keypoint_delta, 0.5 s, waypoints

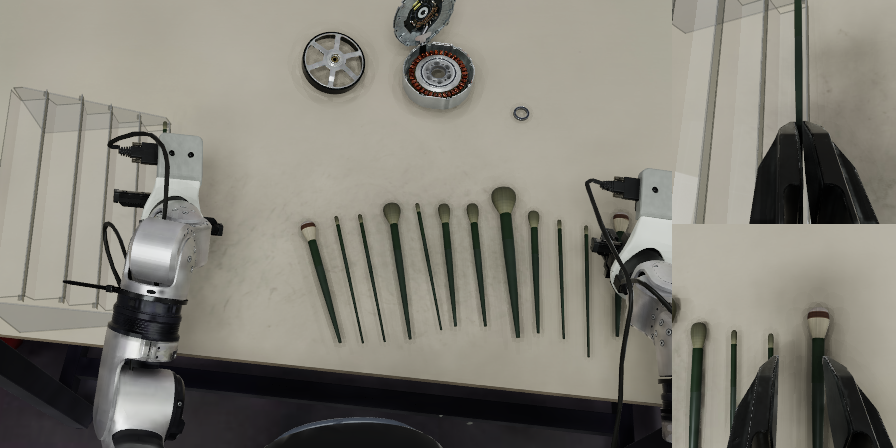R 309 798 371, 9 67 73, 99 3 -15, 27. L -220 782 422, -30 69 65, 94 34 7, 3. Camera 849, -2 90 44, 100 2 0

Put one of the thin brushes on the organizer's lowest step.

R511498499504500503512498498 L496498503489495502498497501
